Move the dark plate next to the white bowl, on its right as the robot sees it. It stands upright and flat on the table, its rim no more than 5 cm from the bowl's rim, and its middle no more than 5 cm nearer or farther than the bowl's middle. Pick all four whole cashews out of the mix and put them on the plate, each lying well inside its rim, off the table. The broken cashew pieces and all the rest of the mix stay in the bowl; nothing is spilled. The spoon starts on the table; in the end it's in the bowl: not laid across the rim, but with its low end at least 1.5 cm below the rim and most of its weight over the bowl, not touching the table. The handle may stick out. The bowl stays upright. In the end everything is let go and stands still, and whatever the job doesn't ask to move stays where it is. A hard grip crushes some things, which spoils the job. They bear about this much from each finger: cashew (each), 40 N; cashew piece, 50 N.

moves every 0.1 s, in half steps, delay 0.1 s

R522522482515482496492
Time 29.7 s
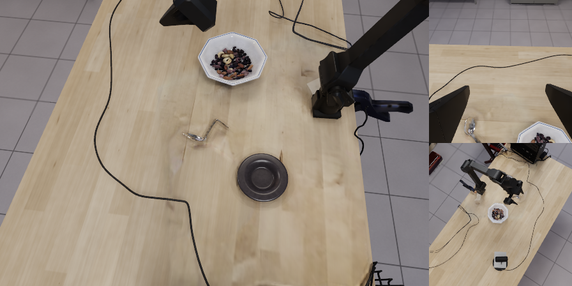C563 R479581356425566504504499600087

R544544464529464494492
R567570444545442491485
R579580434551432491485
R585584430554424495485
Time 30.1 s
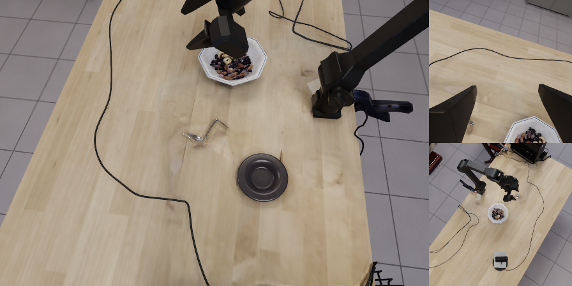C563 R490591347428569497475479594062

R583582434553422497485
R579578434551418500485
R578578436550418502485
R575576438547418505485
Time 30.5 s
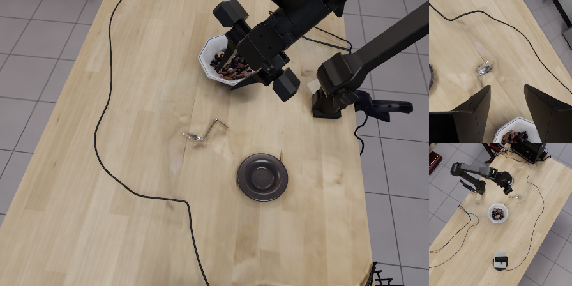C563 R507607334436574482430452554038

R574572440544416506492
R572572444540416509500
R572572444539414512495
R567572453533420514489
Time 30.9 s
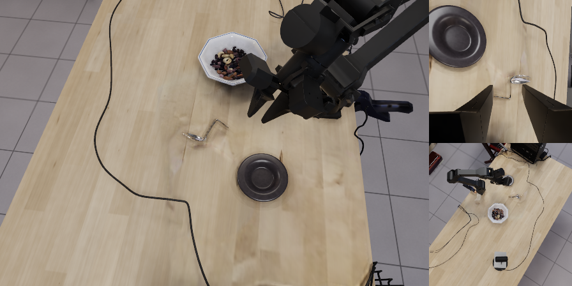C563 R522622323447579468419442491026

R564572460529426514500
R553570477522442511500
R546568489516456508500
R530554503509478504500
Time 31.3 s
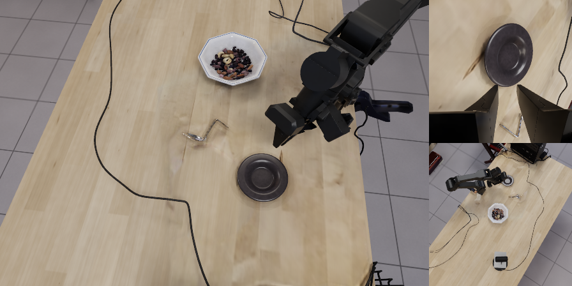C563 R534636317458581460439442446021

R522542509504490502500
R508518506
R501506503
hold
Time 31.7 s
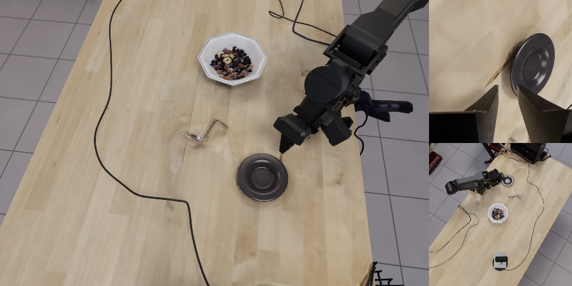C563 R538643318461582458444443440021

hold
hold
hold
R493506483
R484512468
